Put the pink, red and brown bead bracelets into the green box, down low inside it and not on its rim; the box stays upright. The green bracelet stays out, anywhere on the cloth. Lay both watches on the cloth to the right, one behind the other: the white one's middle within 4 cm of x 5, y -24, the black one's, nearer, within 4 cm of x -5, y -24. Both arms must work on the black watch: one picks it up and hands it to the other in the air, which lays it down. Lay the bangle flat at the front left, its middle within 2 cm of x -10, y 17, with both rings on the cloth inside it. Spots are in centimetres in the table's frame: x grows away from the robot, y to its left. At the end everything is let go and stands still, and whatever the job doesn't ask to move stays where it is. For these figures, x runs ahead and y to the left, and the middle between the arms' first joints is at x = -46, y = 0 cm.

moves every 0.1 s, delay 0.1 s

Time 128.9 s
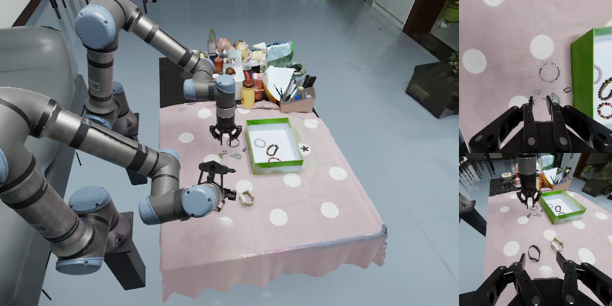C546 R492708408511574566599500483071 L497735490500600500600500501034

L496509499500494500500
L498505499500497500500
L499503499
L499502500
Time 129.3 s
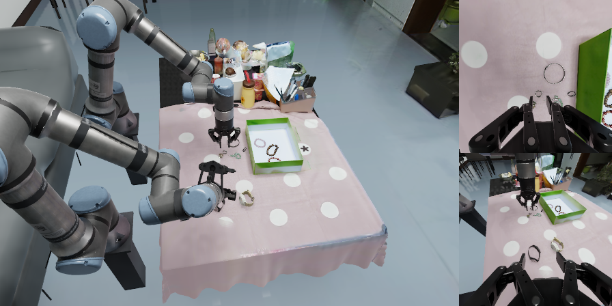C546 R492708408511574566599500483071 L496737490500600500600500508034

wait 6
L501504500
L501509500
L501514500
L500517500
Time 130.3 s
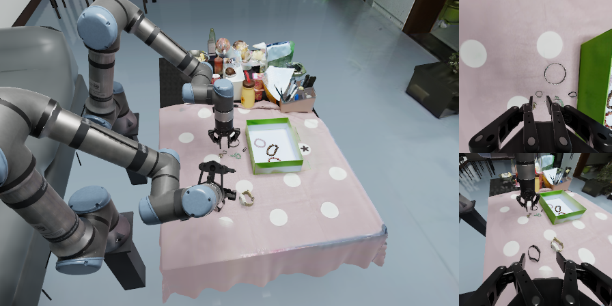C546 R492708408511574566599500483071 L496739490500600500600500509034

L500518500
L500519500
L500517500
L500514500
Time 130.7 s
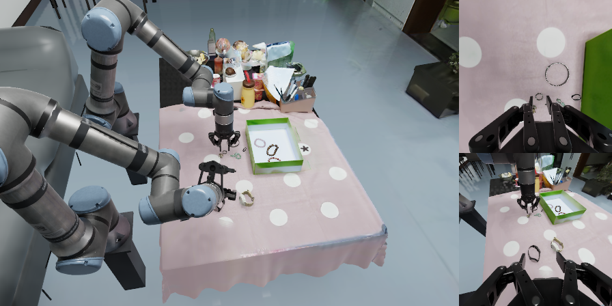C546 R492708408511574566599500483071 L496743490500600500600500509034

L500511500
L500508500
L500505500500500500474
L500503500500500500474
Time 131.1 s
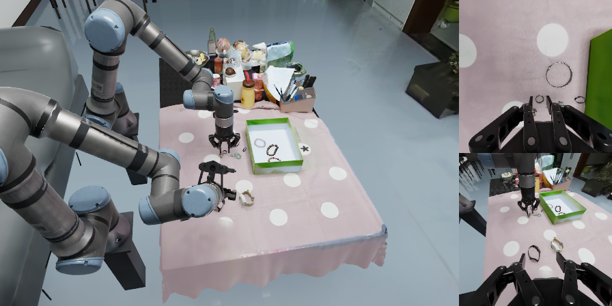C546 R492708408511574566599500483071 L496746490500600500600500509034

L500501500500500500474
hold
L500500500500500500481
L500500500500500500488
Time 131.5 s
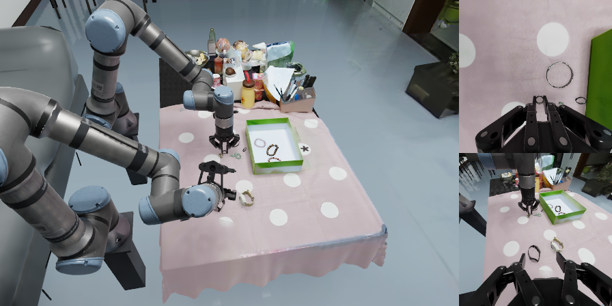C546 R492708408511574566599500483071 L496746490500600500600500509020

L500500500500500500488
L500500500500500500488
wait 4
L500494500
L500487500
L496476503500503500490
L494465507500507500490
L486461514500513499490
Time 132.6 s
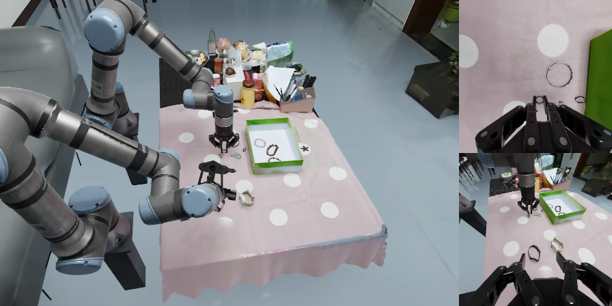C546 R492708408511574566599500483071 L495744490499600500600501508020

L480460521500519499490
L478466522500519500490
L479472521500518500490
L484481515500513500490
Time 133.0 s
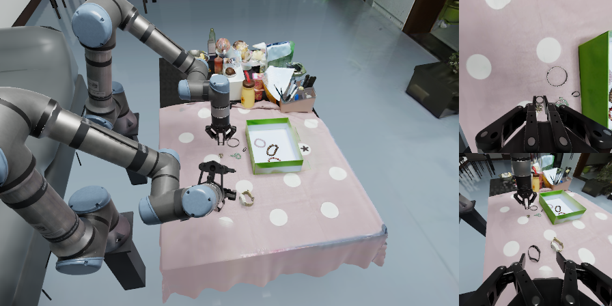C546 R492708408511574566599500483071 L492735494500600500600500495020

L490488510500508500490
L494493505500505500490
L497496503
L499498501
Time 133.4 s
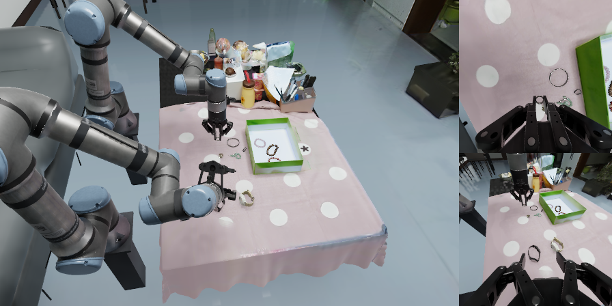C546 R492708408511574566599500483071 L489732497500600500599500486020

L500498501
hold
hold
hold
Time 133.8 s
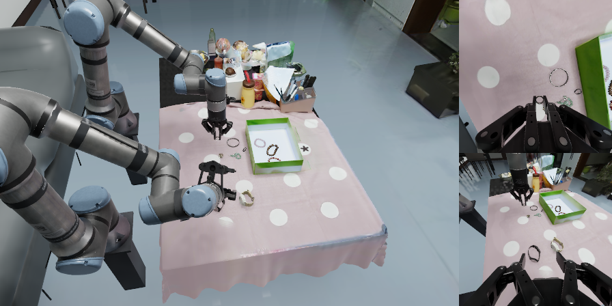C546 R492708408511574566599500483071 L488731497500600500599500485020

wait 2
L500501501
L497502505500504500490
L493505510500509500490
L487508517500515500490
L482511523500521500490
L477513528500526500490
L472515532500530500490
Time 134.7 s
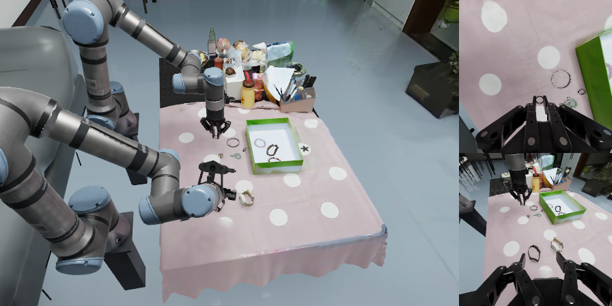C546 R492708408511574566599500483071 L486733501500600500597500474020

L469517534500533500490
L466518534500536500490
L464519534500537500490
L463519532500537500490
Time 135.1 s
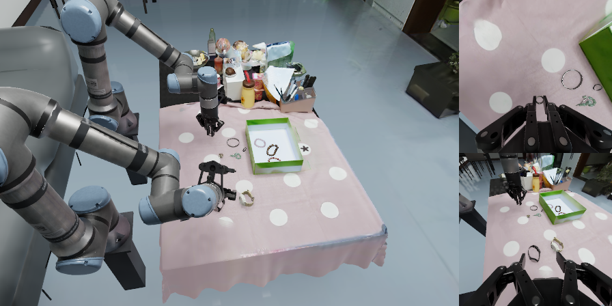C546 R492708408511574566599500483071 L479736509500600500586500450020

L463518529500535500490
L465516526500533500490
L468514521500529500490
L474512517500524500490
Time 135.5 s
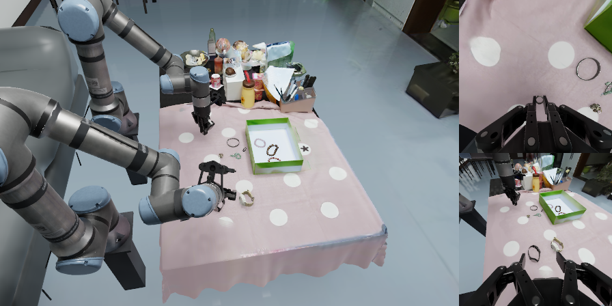C546 R492708408511574566599500483071 L471740516500600500568500427020

L480509512500517500490
L487506508500511500490
L492504504500506500490
L496502502500503500490
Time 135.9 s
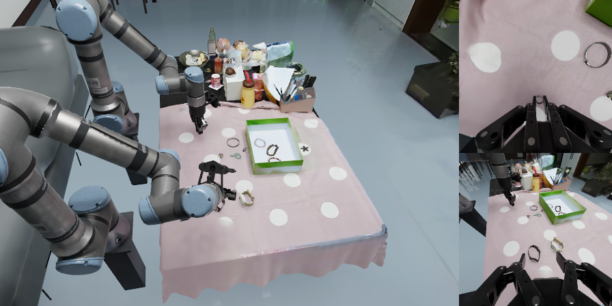C546 R492708408511574566599500483071 L465743520500600500555500417020

L497502501
L498501500
hold
hold
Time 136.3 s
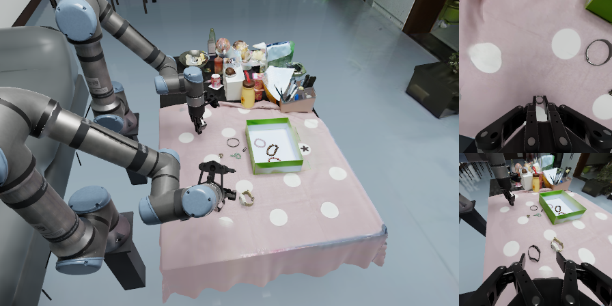C546 R492708408511574566599500483071 L465743520500600500554500416020

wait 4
L501505500
L501509500
L500511500
L500511500
L500508500
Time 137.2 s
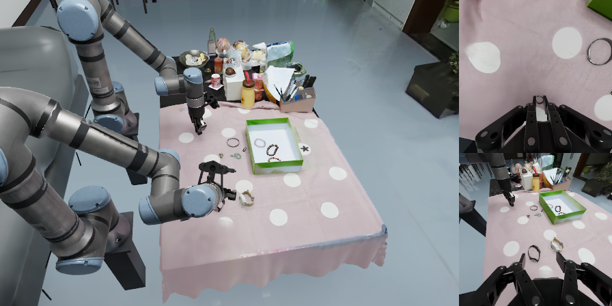C546 R492708408511574566599500483071 L465745520500600500554500416020

L500505500
L500503500500500500514
L500501500500500500510
L499500500500500500510
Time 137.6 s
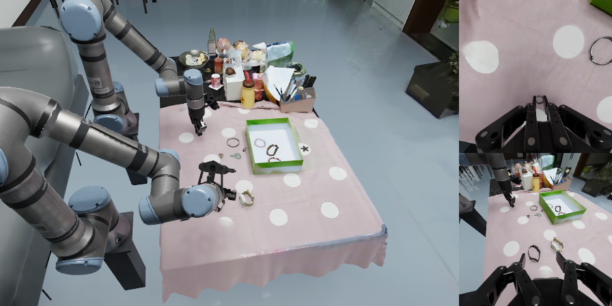C546 R492708408511574566599500483071 L465746520500600500554500416020

L499499500500500500510
L500493500500500500509
L500486500
L506474497502500497493
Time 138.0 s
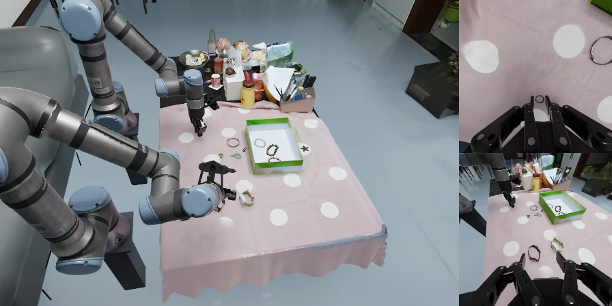C546 R492708408511574566599500483071 L464746520500600500554500416030

L512464494503500494493
L523459487507500489493
L532456482510500484490
L539456477512500480500
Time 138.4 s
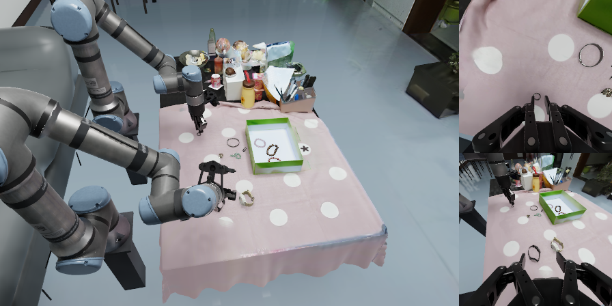C546 R492708408511574566599500483071 L467739519504600503554500416025

L544456474514500477500
L540461476512500479500
L535467479511500482500
L524477485507500487500
